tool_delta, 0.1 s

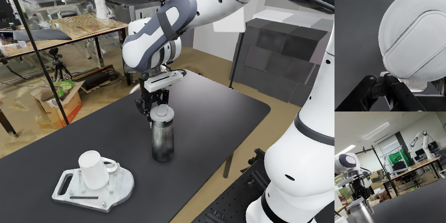R -45 501 584, 12 98 -19, -80 -1 -60, 52. Camera 687, 0 63 77, 100 0 0

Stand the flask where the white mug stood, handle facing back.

R496501500501500500501
